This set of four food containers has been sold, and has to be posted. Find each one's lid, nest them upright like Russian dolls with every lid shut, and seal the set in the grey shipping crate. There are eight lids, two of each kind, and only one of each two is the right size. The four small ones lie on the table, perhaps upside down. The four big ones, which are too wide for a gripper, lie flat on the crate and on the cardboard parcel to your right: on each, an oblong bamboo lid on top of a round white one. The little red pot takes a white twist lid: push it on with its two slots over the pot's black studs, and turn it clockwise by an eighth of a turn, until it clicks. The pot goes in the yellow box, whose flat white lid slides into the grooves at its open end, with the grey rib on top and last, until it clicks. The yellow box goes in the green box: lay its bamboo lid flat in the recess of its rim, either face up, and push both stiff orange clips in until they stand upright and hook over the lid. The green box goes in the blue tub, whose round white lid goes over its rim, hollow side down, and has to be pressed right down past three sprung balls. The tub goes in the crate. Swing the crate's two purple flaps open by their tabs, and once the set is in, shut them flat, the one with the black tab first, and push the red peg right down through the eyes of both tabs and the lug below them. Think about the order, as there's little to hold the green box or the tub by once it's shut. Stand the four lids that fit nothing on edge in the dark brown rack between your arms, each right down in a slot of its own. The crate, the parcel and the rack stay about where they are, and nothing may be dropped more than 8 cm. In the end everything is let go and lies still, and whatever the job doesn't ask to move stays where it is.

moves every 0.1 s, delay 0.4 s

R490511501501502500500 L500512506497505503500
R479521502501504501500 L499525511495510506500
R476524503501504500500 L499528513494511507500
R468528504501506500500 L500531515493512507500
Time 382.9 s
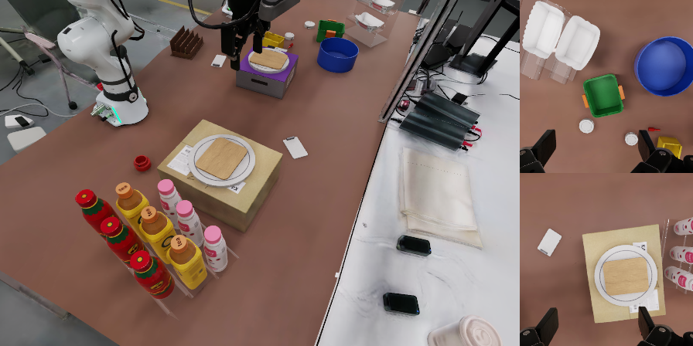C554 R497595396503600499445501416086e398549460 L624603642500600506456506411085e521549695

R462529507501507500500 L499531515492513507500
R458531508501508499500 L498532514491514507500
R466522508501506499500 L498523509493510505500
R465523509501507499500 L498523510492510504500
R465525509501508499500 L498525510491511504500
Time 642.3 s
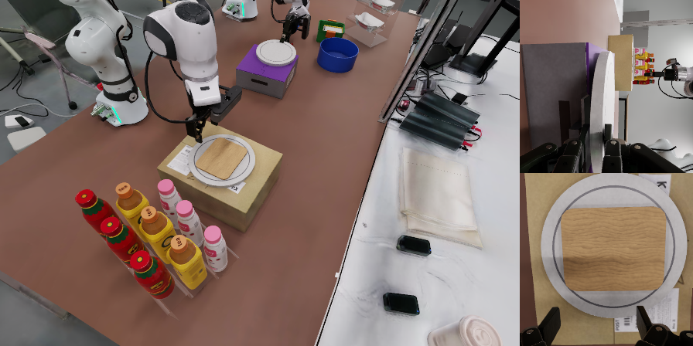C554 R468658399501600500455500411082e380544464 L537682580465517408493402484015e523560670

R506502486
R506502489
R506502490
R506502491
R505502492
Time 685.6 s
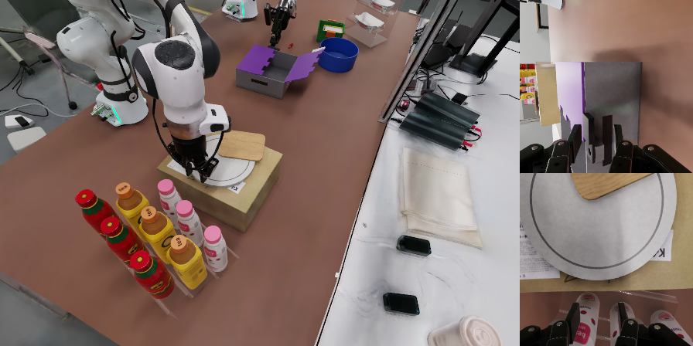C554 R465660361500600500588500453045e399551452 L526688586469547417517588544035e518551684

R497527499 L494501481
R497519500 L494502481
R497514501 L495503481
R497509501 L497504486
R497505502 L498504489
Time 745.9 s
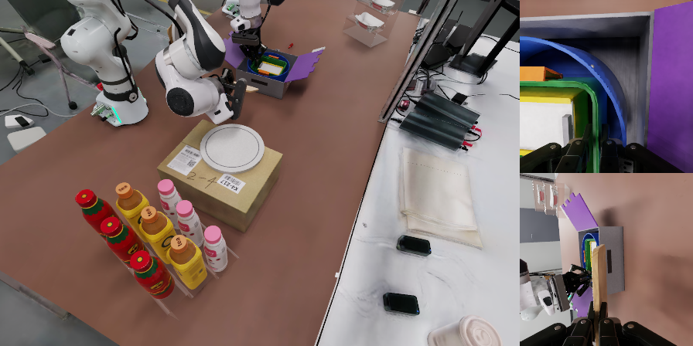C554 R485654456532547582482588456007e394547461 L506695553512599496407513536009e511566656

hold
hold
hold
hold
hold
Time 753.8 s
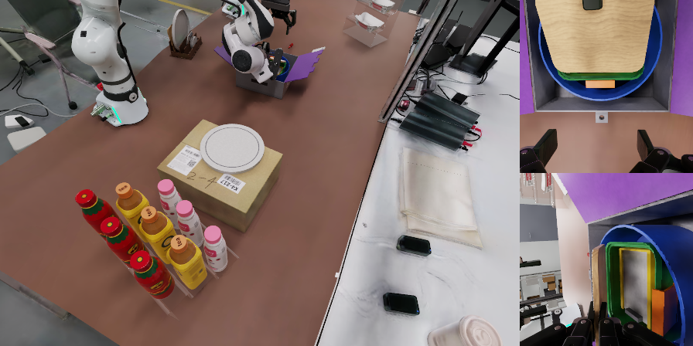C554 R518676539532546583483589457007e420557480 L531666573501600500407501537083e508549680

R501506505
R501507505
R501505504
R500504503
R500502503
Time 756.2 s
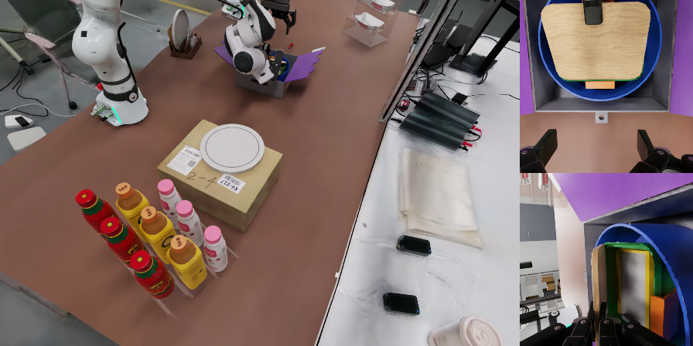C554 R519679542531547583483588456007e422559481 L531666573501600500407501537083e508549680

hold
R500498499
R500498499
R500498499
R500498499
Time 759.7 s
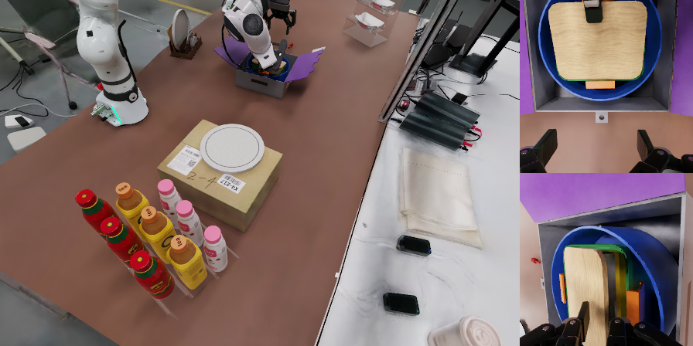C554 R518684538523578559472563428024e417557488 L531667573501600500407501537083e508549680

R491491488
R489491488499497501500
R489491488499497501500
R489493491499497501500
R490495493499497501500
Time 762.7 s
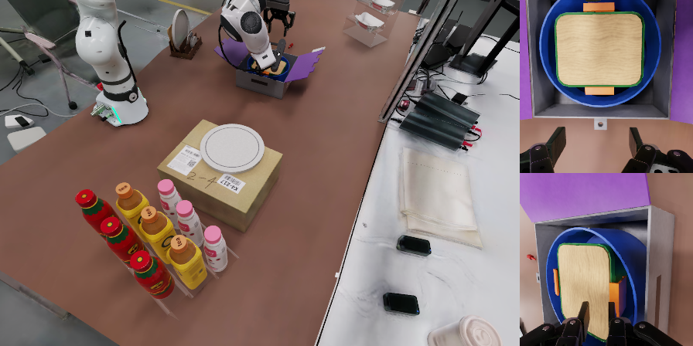C554 R515680530521579557474561425024e413554484 L530668573498600493407501536067e506548682

R491491494496478482491 L498516521477500507466
R492497495496478482500 L498515513479501506480
R494499497498484487500 L498511504484501505485
R495501499498484487500 L500514490482501506488
R497501500498483485500 L502517476480501508489
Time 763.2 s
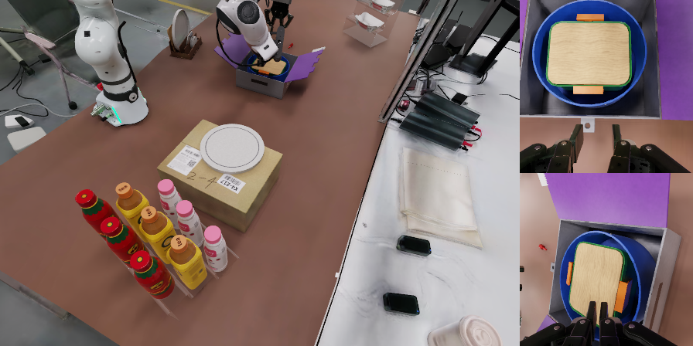C554 R515671527524578558499560420008e406550482 L528674581485592463406499535027e499544690

R497502501498482484500 L505523462480501508488
R498503502499483484490 L508526452482501508500
R499503502500486486496 L509524448485501508500
R500505501499485485496 L507516456489501507500
R501507501499483484500 L504509467493500506500
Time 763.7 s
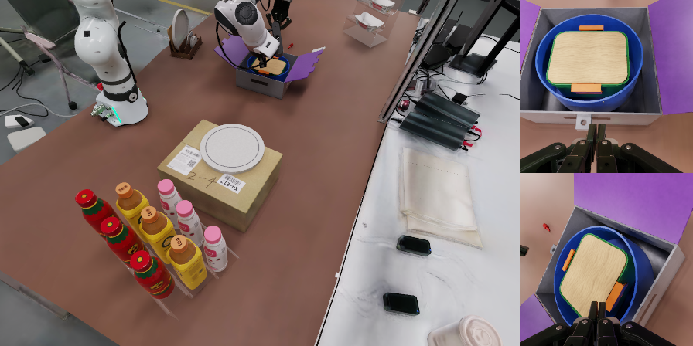C554 R513672525524578558523553419005e405550482 L528678584481582445406502535001e500545689

R501510501498481482500 L502502476495500504500
R502512501498480481500 L499497482495500503500
R502514502498480481500 L498496485495500502500
R503515502498480481500 L498497486496500502500
R503515502498480481500 L497498487496500502500
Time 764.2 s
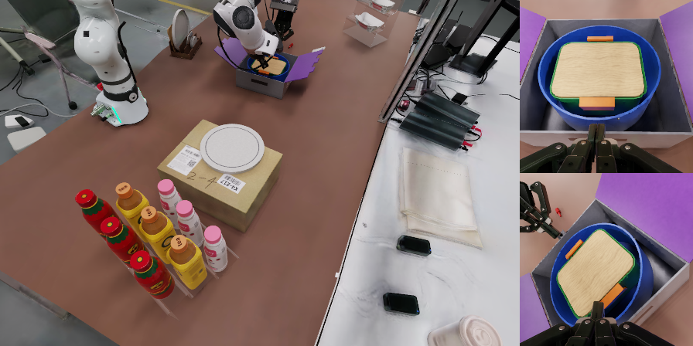C554 R512674525524576560549544424000e406550481 L531685575477574437406501535000e513550681

R504515502498480481500 L498500490497501502500
R504514502498481483500 L499501494
R504513503498483484500 L500502498
R505510503499486486500
R506509504500487486500
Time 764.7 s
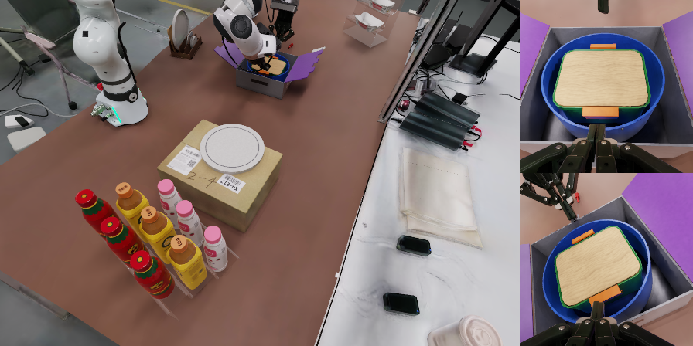C554 R511678525525574562575526439000e408551481 L531684571476572435406501535000e514551680

R506509504500486486500 L499499501
R507509503500487487500 L499498501
R507507503501492490500 L499498501
R508504504502496493500 L500498501
R509502505503498495500 L500498501
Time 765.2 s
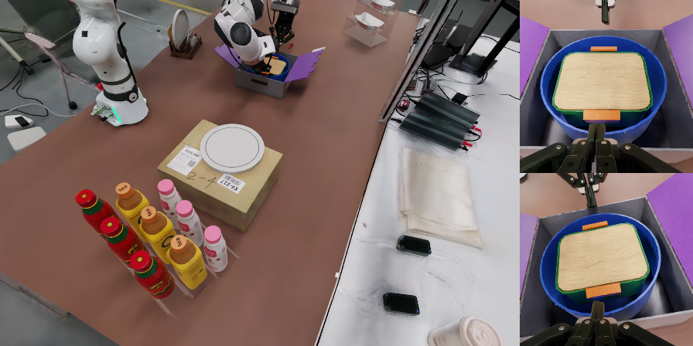C554 R511682524524574563589509456000e411552481 L531685570475571434407500536000e516552680

R509501505503499496500 L500498501
R509500504503500497500 L500498501
R509500504503500497500 L500498501
R508501503502500497500 L500498501
R506502502 L500498501
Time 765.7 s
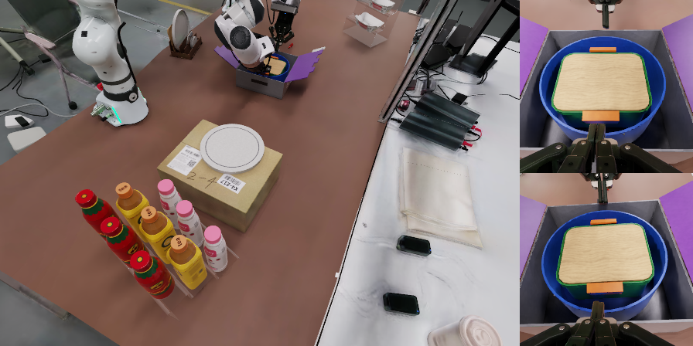C554 R510684524523573564593502464000e412553481 L531685570475571434407500536000e516552680

R504502501 L500498501
hold
hold
hold
R499498500 L499501502
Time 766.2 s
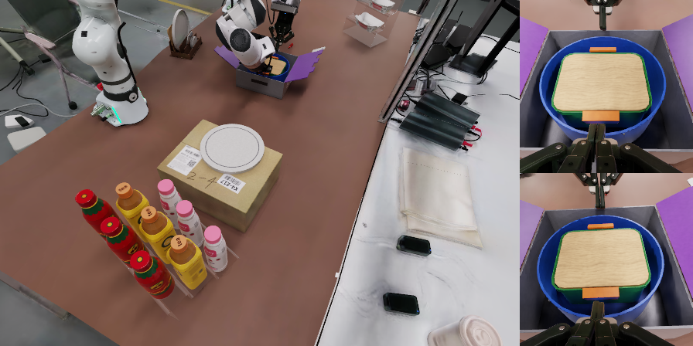C554 R512684525525571566593500464000e413553481 L531685570475571434407500536000e516552680

R498498500 L499501502
R498499500 L499501502
R498499500 L499501502
R498499500 L499501502
R498499500 L499501502
R498499500
R498499500
R498499500
R498499500
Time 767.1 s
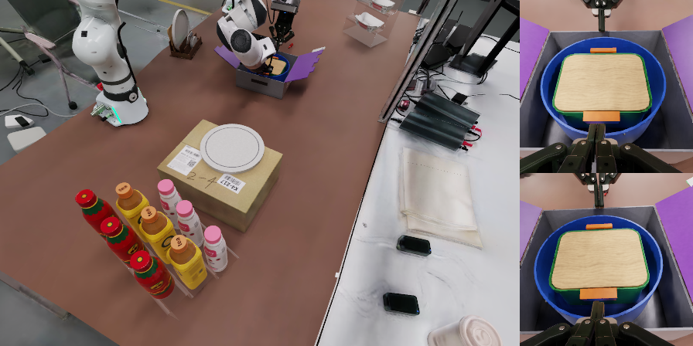C554 R513685525525571566593500464000e414554481 L531684570475571434407501536000e516552680

R498499500
R498499499
R498499499
R499503502 L499504497
R500507506 L498508493500499501500
R501511508500499500500 L498512490
R502515509 L498516488
R503516508 L500517487
R505517507 L502517486
R507516506 L504517485
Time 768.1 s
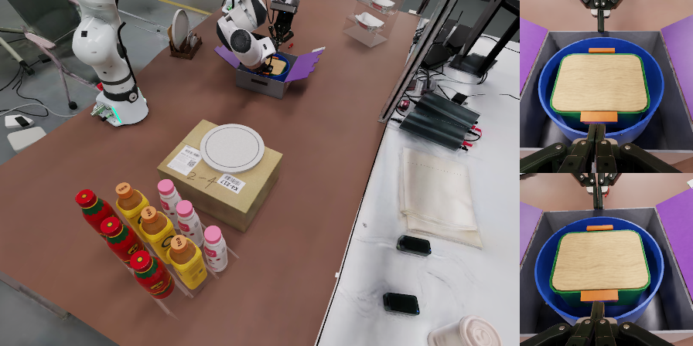C554 R513685526526570566593500464000e414554481 L530684570475571434407500535000e516552680

R509515506 L504516485
R510512505 L505515486
R511511504 L505513488
R511510502 L506512490
R511510502 L506511491
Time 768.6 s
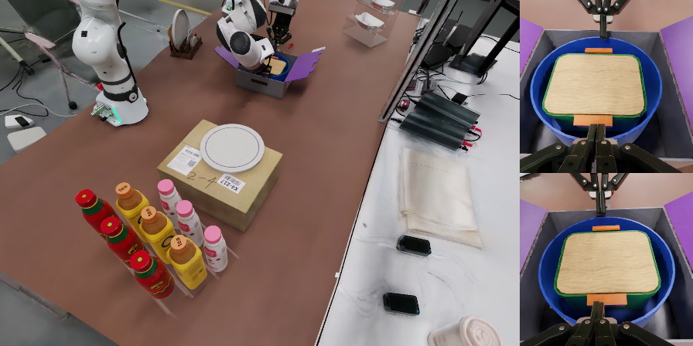C554 R511687529524570568594501465000e415555482 L528686569475571434406499535000e516552678

R511510504 L505511489
R512510506 L504511487
R511509508 L502510486
R510508509 L500510486
R509507509 L500509487
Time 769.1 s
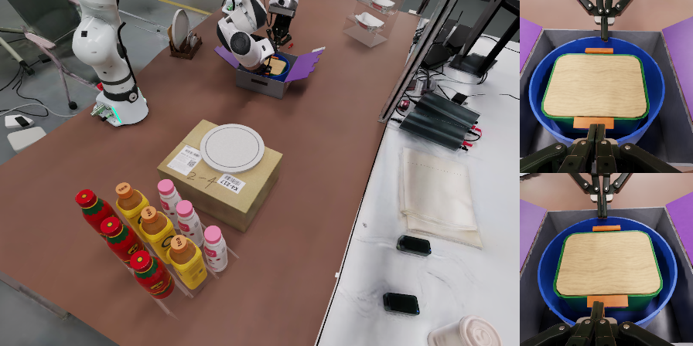C554 R511687529524570567594501465000e416555482 L528687568475571434406499535000e517554677

R509506509 L500508487
R509506509 L500508488
R509506509 L500508488
R508506506 L501508490
R507506504 L502508492
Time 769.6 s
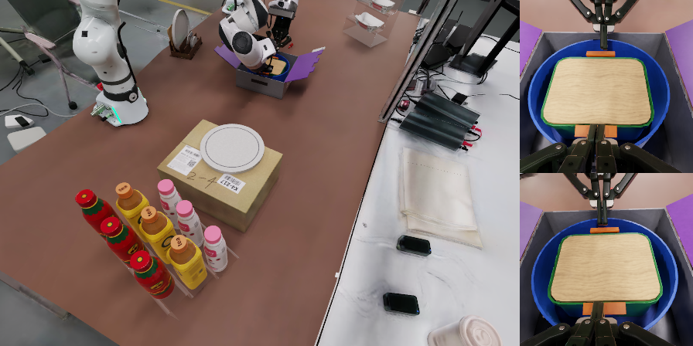C554 R513688532525570567594500466000e417556483 L527688564475570434406499535000e519555675

R506507503 L502508494
R506507502 L503508495
R506507502 L502508495
R506507502 L502507495
R505507502 L501507497
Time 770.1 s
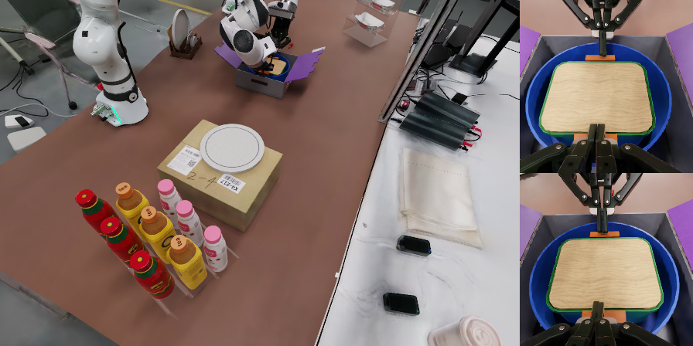C554 R514688534525570567594499466000e418556483 L527688562475570434406500535000e519556674

R504507502 L501508499
R502508502 L500508500
R502508501 L500508501
R501508500 L500508501
R500508499 L500508501
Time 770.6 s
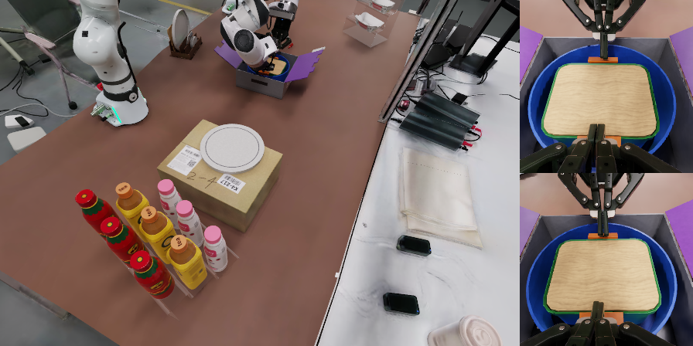C554 R515688534525570567594499466000e418557483 L527688561475570433406500535000e520556673

R500508499 L500508501
R500508498 L500508501
R500508498 L500508501
R500508498 L500508501
R500508498 L500508502
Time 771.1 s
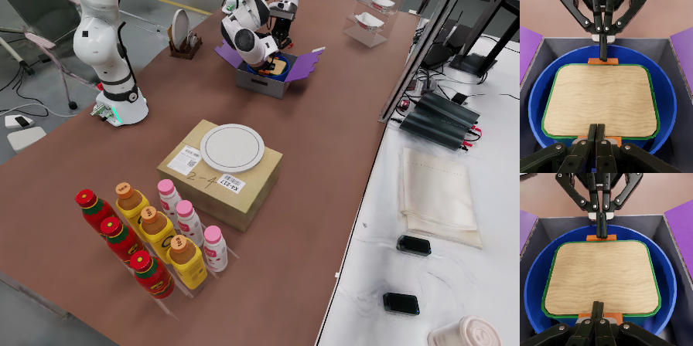C554 R515688535525570567594500465000e418557484 L527688561475570433406500535000e520556673

R500508498 L500508502
R500508498 L500508502
R499503499 L500503501
R499499499 L501499501
R498497495 L502498505
R496496492 L503497509
R494496487 L504497513
R493496484 L505497516
R493496483 L505497518
R491497483 L505498520
R489498484 L504499521
R490499488 L501501518
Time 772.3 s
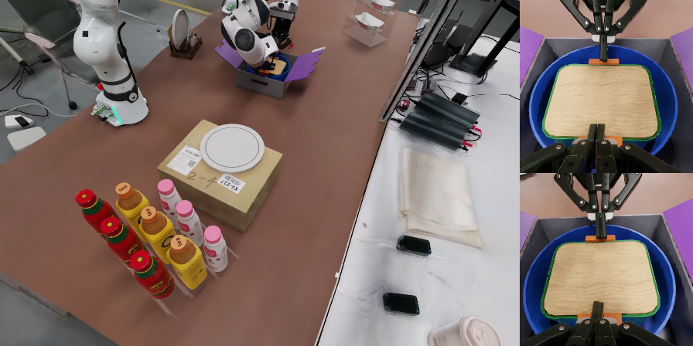C554 R516688534526570567593500464000e418557484 L528688561475570433406500535000e520557673

R490501492 L499502516
R490501493 L499502515
R490501493 L499502515
R490500493 L499502515
R490501493 L499502515
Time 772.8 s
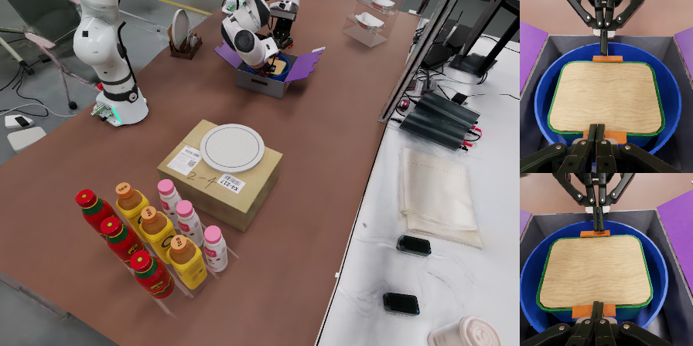C554 R516688532527570566593500463000e419557483 L529688562476570433406500534000e520557674

R490500493 L499502515
R490500493 L499502515
R493498496 L499502515
R498493500 L499502515
R501492501 L499502515
R501492501 L499502515
R501493501 L499502515
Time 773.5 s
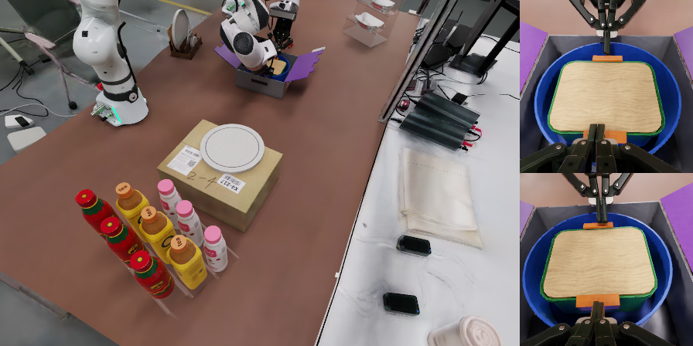C554 R514690530525571566593501464000e418557483 L529688562476570433406500534000e520557674

R500495501 L499502515
R499498501 L499502515
L498502515
L498502515
L498502515
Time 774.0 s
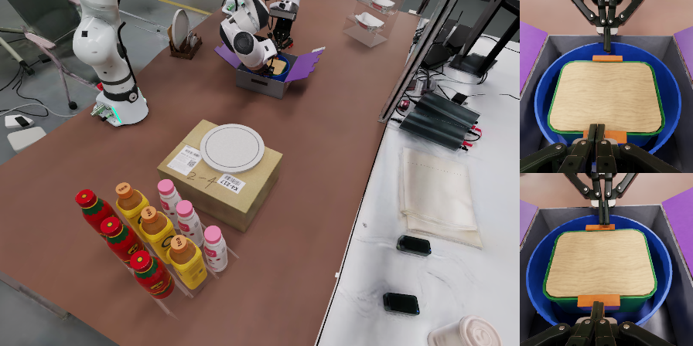C554 R514689530525571566594500465000e418556482 L529688562476570433406500534000e520557674

L498502515
L498502514
L498499514
L498496513
L498494513
L498491512
L498491512
L498491511
L498492512
L499494513
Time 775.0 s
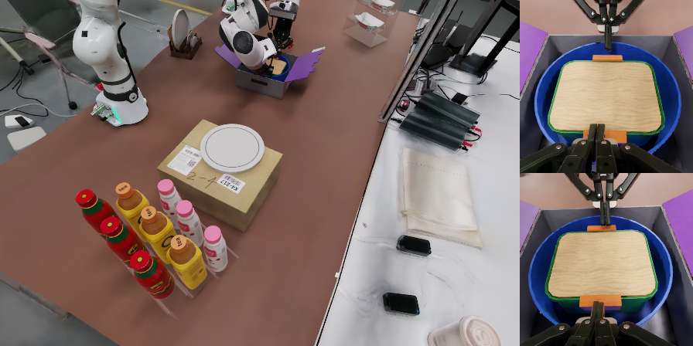C554 R514688530525571566594500465000e417556482 L529688562476570433406500534000e520556674

L499495512
L499495509
L499496505
L498498503
L498498503
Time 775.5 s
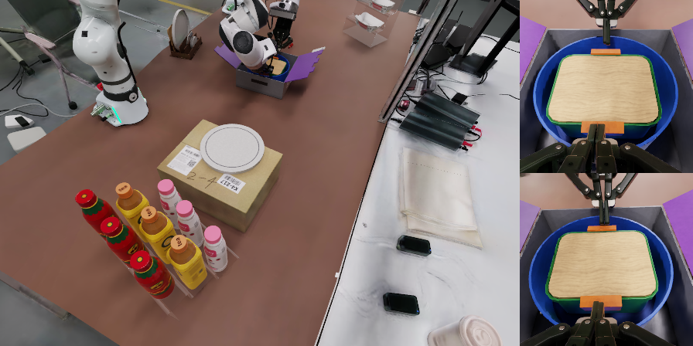C554 R514688530525571566594500465000e417556482 L529689565476571434406500534000e520556674

L498498503
L498498503
L498498503
L499498503
L500498503
L500497503
L501498502
L501498502
